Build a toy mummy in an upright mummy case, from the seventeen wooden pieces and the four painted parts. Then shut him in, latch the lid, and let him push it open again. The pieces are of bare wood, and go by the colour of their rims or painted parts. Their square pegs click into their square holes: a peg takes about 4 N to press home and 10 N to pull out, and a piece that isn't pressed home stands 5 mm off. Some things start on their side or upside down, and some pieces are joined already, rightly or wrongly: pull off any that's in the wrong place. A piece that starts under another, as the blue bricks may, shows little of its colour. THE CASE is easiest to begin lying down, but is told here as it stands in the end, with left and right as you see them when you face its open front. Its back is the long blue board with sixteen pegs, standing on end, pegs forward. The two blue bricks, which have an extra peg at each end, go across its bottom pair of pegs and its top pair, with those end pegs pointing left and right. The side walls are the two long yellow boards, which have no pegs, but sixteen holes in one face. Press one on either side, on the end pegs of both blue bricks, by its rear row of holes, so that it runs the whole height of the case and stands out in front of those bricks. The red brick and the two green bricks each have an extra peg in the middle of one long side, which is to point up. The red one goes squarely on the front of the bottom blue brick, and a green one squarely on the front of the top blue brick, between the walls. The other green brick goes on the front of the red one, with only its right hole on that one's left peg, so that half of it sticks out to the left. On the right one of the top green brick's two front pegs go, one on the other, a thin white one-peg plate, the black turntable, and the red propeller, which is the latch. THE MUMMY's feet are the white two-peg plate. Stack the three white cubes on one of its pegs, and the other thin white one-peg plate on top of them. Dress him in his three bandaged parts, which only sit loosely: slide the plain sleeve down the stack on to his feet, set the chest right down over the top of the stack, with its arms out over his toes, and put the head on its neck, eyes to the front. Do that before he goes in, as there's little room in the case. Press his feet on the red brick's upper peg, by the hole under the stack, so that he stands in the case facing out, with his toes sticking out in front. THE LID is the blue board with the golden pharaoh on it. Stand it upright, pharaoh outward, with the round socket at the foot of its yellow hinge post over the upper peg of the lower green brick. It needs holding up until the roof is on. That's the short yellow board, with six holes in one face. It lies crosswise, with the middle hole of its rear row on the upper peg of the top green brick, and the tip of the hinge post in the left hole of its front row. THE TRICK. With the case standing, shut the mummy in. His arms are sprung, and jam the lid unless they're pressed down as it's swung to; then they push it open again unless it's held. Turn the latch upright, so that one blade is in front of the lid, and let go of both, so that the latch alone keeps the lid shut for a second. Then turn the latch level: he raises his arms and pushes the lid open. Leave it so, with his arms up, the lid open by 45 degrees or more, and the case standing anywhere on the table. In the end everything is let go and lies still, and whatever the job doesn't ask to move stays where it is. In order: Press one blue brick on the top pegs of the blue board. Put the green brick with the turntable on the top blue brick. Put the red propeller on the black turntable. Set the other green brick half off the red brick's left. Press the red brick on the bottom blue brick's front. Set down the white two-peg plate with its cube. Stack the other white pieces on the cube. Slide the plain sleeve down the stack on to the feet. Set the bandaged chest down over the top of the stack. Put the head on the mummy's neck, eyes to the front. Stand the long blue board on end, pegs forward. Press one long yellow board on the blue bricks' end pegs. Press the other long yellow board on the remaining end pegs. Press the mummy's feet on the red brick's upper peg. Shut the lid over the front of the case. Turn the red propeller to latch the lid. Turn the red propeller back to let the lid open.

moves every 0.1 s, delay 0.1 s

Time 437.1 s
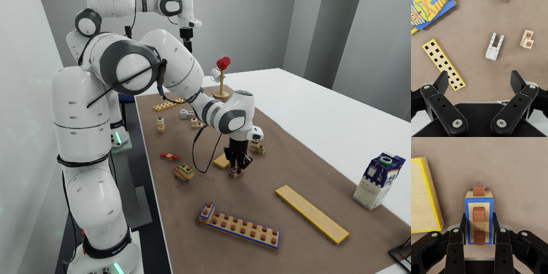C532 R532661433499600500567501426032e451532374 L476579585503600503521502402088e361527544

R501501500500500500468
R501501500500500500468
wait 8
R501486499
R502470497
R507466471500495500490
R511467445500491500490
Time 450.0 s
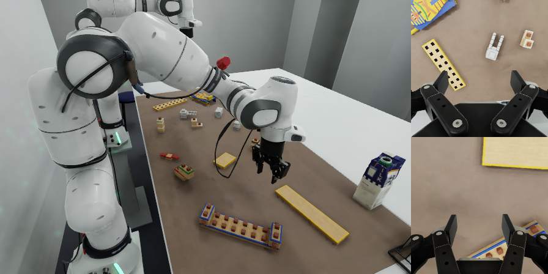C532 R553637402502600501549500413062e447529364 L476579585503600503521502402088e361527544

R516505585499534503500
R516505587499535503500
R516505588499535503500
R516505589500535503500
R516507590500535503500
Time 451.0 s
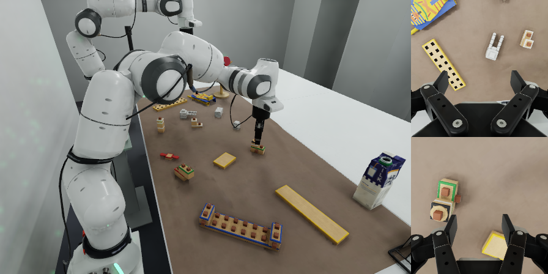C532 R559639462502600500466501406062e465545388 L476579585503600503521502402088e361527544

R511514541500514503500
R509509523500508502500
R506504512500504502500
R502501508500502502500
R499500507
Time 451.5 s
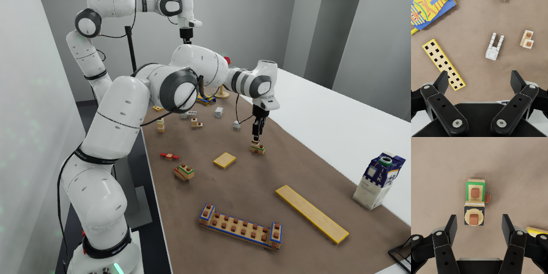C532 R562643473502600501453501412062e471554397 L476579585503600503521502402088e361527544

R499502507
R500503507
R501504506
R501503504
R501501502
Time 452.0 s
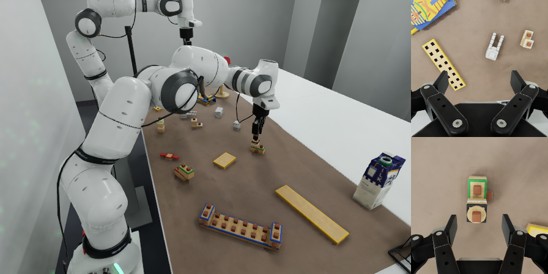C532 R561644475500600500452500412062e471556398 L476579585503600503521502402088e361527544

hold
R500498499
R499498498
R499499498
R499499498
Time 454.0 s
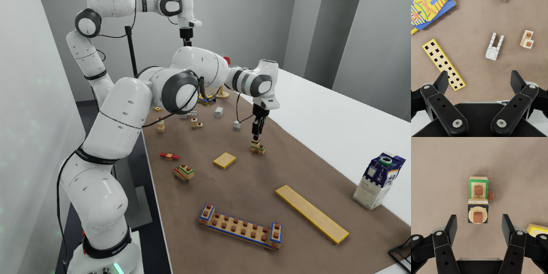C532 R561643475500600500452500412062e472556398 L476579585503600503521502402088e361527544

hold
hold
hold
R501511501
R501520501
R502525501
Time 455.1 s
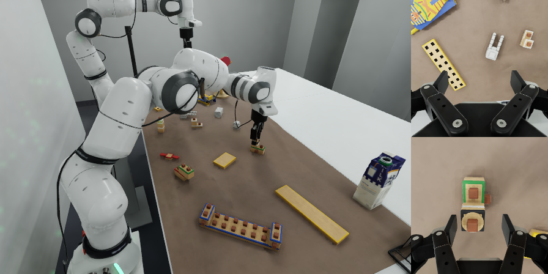C532 R560651474499600500452500412062e472557399 L476579585503600503521502402088e361527544

R506516505
R506516505
R506515505
R506515504
R506512504
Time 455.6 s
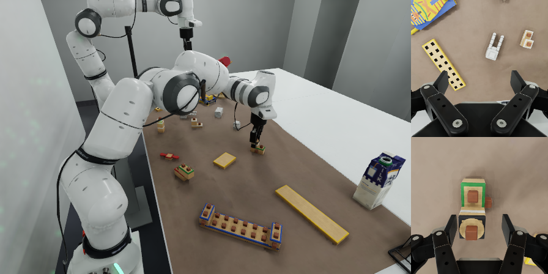C532 R560655474499600500452500412062e472557399 L476579585503600503521502402088e361527544

R506509504
R506506504
R506505505
R506505504
R505504504
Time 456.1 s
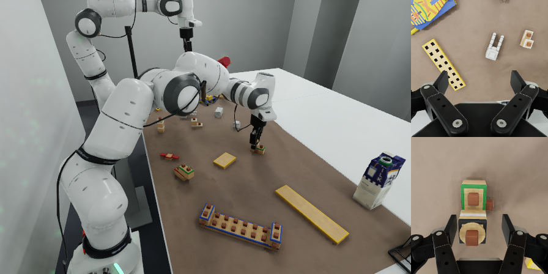C532 R560656474500600500452500412062e472558399 L476579585503600503521502402088e361527544

R504502503
R504499503
R503498502
R502498501
hold
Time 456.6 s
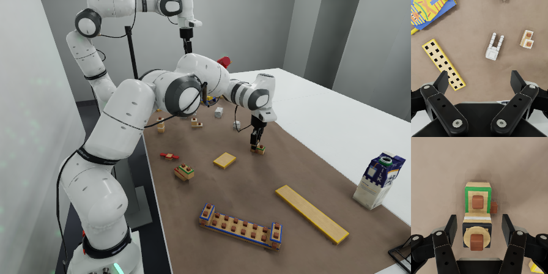C532 R562657475500600501452501412062e473559400 L476579585503600503521502402088e361527544

hold
hold
R498500499
hold
hold
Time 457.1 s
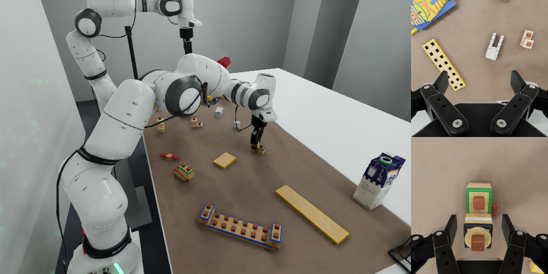C532 R562657475500600501452501412062e473559400 L476579585503600503521502402088e361527544

R499500500500500500460
R500500500500500500460
R500500500500500500460
R500500500500500500460
R500500500500500500468
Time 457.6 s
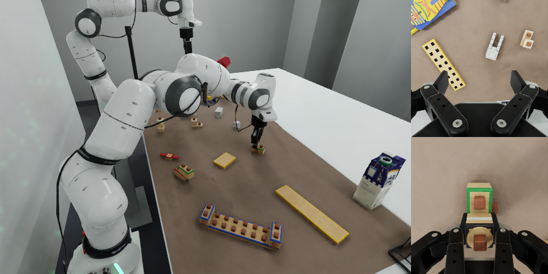C532 R561657475500600500452500412032e473559400 L476579585503600503521502402088e361527544

R500500500500500500468
R500500500500500500468
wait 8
R500484497500499500490
R500469495
R498465469500488500490
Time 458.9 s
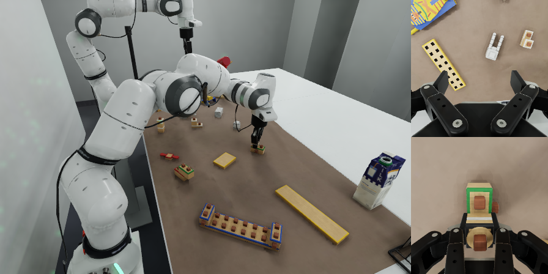C532 R562656475500600500452500412032e473558399 L476579585503600503521502402088e361527544

R495465442500478500490
R491472417500470500490
R485479402499467500490
R480484399500465499490
R476486400500464498490
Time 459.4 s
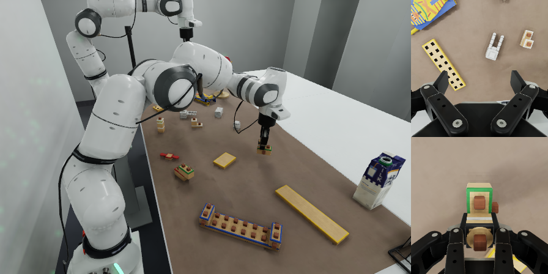C532 R564646451498600501484501401032e469548388 L476579585503600503521502402088e361527544

R474488402499464497490
R474488403499464497490
R476488404499464497490
R477488404499464497490
R479489403499464496490
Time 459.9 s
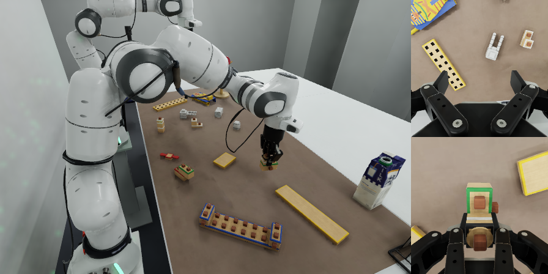C532 R560641417496600502529503404032e459535372 L476579585503600503521502402088e361527544

R480489402498464496490
R480489403498464496490
R479489404498464496490
R479489406499464496490
R479490407499464497490
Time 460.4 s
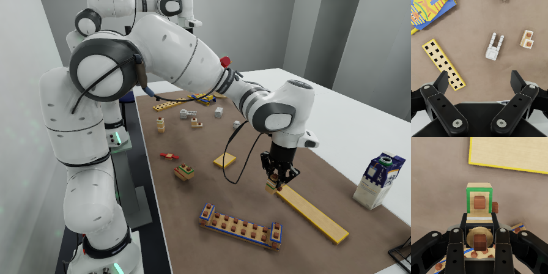C532 R557637382497600502568504427032e449530361 L476579585503600503521502402088e361527544

R479491407498463497490
R480492408498463497490
R482505433498473497490
R483517457498482498490
R486518480498490498490
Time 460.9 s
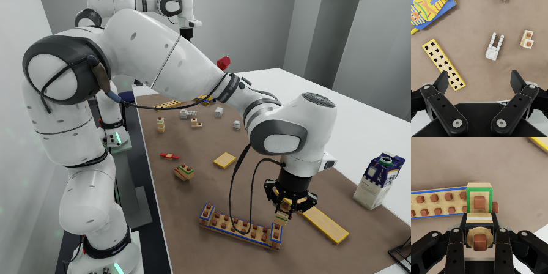C532 R554635352498600503590503457032e443528354 L476579585503600503521502402088e361527544

R488514493497493498490
R491508496497496498490
R492505496497497498490
R492504496497497499490
R492504496497497499490
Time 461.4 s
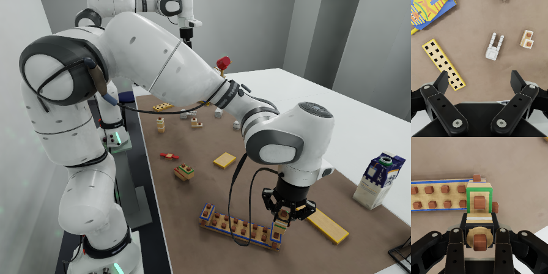C532 R553638351498600502592502461032e443527354 L476579585503600503521502402088e361527544

R492503498498498499490
R493500499
R495497500
R496496499
R498497499
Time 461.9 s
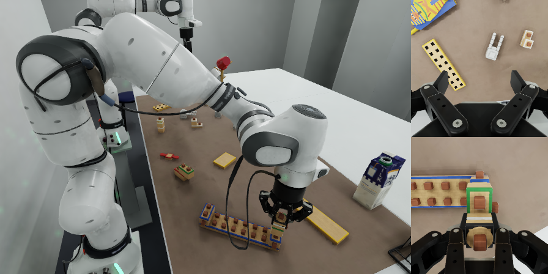C532 R551639350499600500593501463032e442527354 L476579585503600503521502402088e361527544

hold
hold
R502501499
R502501500
R502501500
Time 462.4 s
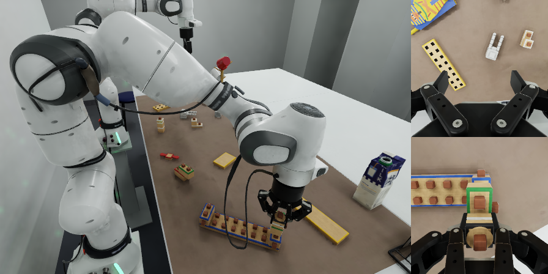C532 R551639350500600500593500463032e440527353 L476579585503600503521502402088e361527544

R502501500
R502501500
R502501500
R502501500
R502501500
R502501500
R502501500
R502501500
R502501500
R502500500
R502500500
R502499500
R502499500
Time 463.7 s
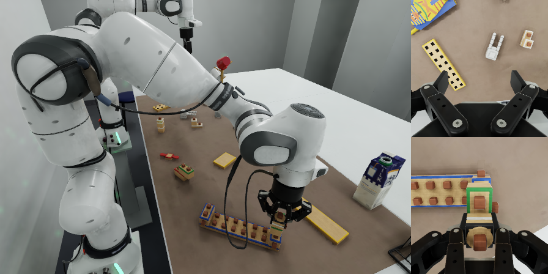C532 R551639350499600500593501462032e441527353 L476579585503600503521502402088e361527544

hold
hold
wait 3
R500504499500499500490
R501507499500498500490
R502507499
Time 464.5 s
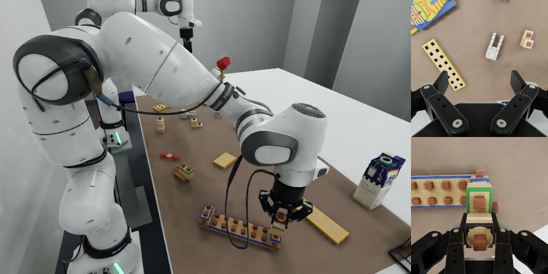C532 R551639350499600500593501462032e442527354 L476579585503600503521502402088e361527544

R502508499
R502508499
R502509499
R501510499
R500510500
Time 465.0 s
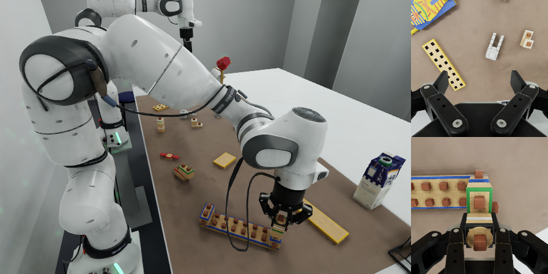C532 R552642350499600499593501462032e443527354 L476579585503600503521502402088e361527544

R500507500
R499505500
R498505500
R498505500
R498505500
R498505500
R497505500
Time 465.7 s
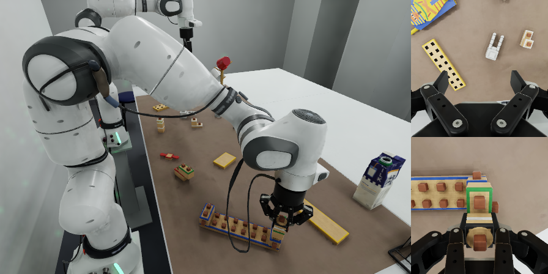C532 R553643350499600499593500463032e444528354 L476579585503600503521502402088e361527544

R497505500
R496505500
R496505501
R496501501
R496496501
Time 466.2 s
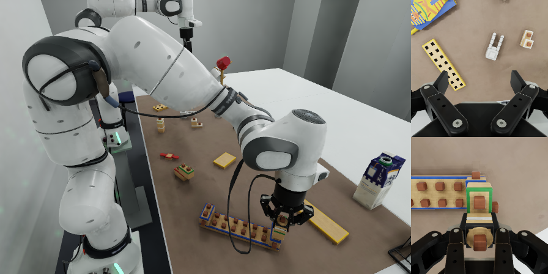C532 R553643350500600499593500464032e444528354 L476579585503600503521502402088e361527544

R496496501
R496496501
R496496501
R496496501
R496496501
R496496501
R496496501
R496496501
R496494501
R496492501
R496492501
R496492501
R496492501
R496492501
R496492501
R496492502
R497492502
R499493502
R500496502
R500498501
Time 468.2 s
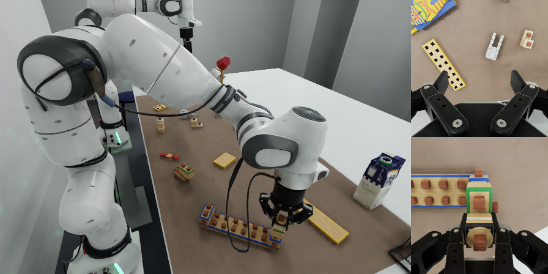C532 R552640350499600500593500464032e442527354 L476579585503600503521502402088e361527544

hold
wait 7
R502504500
R502507500
R503510500
R504512500
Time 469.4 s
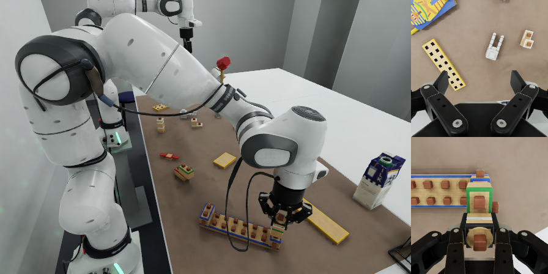C532 R551641350499600500593501464032e442527354 L476579585503600503521502402088e361527544

R506512500
R507510499
R507508499
R507506499
R507506499
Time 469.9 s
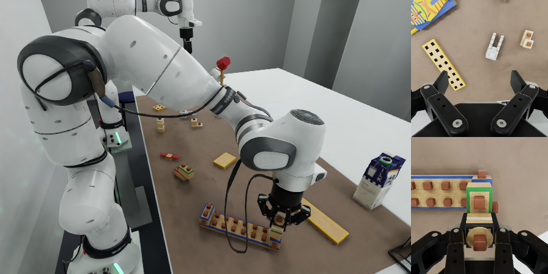C532 R551642350499600500593501464032e443527354 L476579585503600503521502402088e361527544

R507506499
R506506499
R505506499
R504506499
R503506499
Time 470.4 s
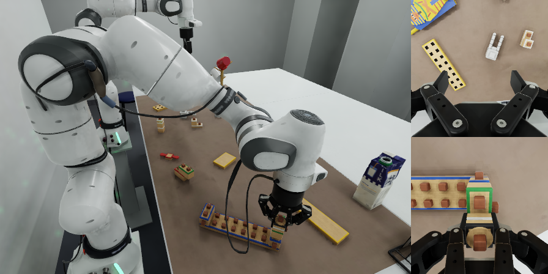C532 R552643350500600500593500464032e443527354 L476579585503600503521502402088e361527544

R502502499
R502499500
R502499500
R499506499
R497513499500500501490
R495519499500500502490
R493524498499500503490
R492525498499500503490
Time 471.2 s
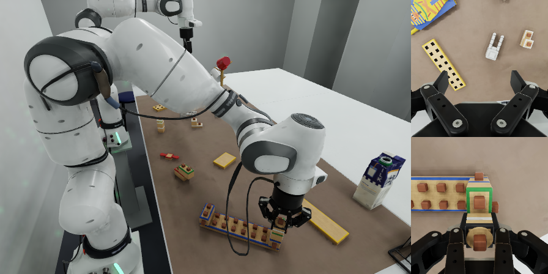C532 R552645350499600500593501464032e445528354 L476579585503600503521502402088e361527544

R491527498499500504490
R491527497500498505490
R492527497500496507490
R492526498498497506490
R492526498495498505490
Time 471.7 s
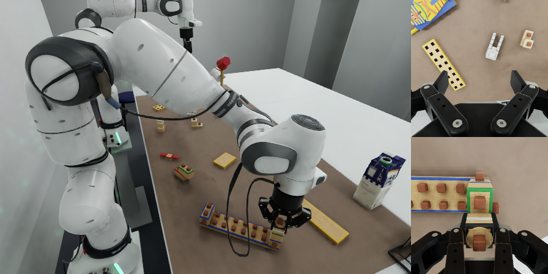C532 R552645350499600501594501466032e445528354 L476579585503600503521502402088e361527544

R491526498496502502490
R489526498497506500490
R490527497499506501490
R490527496502506502490
R491524497500503503490
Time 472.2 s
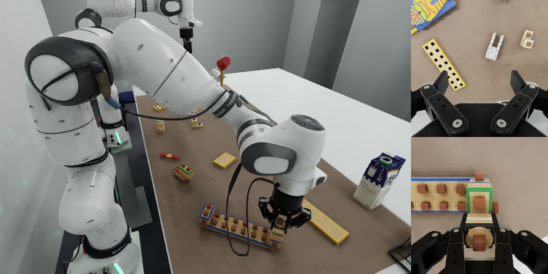C532 R552645350499600501593501464032e445528354 L476579585503600503521502402088e361527544

R493521497498500503490
R496511498497499502490
R499501498497499500490
R499499498
R500497498
R500497498
R500497498
R500497498
R500497498
R500497498
R500497498
R500497498
R500497498
R500497498497499500530
R500497498497499500530
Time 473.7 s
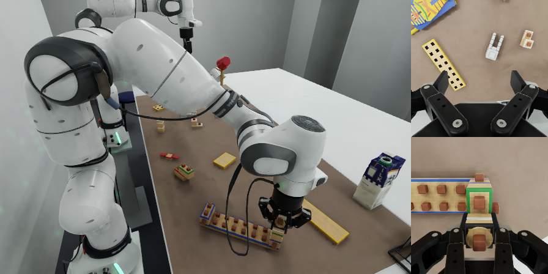C532 R552645350499600502593501463032e445528354 L476579585503600503521502402088e361527544

R500497498498499500530
R500497498498500500522
R500497499499500500509
R500497499
R500497500
